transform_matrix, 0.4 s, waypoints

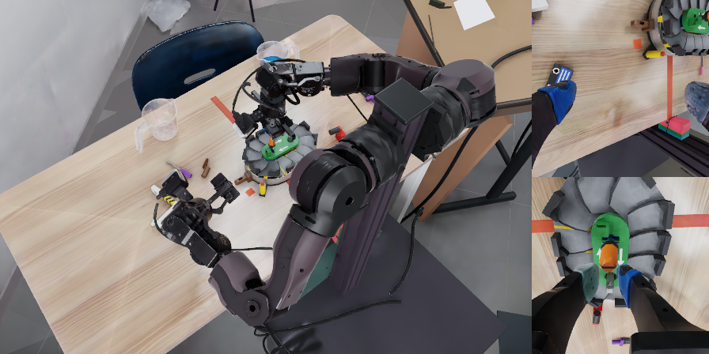R 326 12 126, 0 -1 -100, 100 -3 0, 15. L 239 243 155, 41 -51 -75, -7 -84 54, 92. Camera -261 462 1105, 43 -31 -85, -59 -81 0
right matrix: 0.026 1.000 0.005 0.326 1.000 -0.026 -0.005 0.012 -0.005 0.005 -1.000 0.126; gripper: 0.015
left matrix: 0.908 -0.074 0.413 0.239 0.165 -0.842 -0.514 0.243 0.385 0.535 -0.752 0.155; gripper: 0.092

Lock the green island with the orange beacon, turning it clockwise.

right matrix: 0.026 1.000 0.003 0.326 1.000 -0.026 -0.006 0.013 -0.006 0.003 -1.000 0.123; gripper: 0.000
left matrix: 0.908 -0.073 0.413 0.239 0.166 -0.841 -0.514 0.243 0.385 0.536 -0.751 0.155; gripper: 0.093
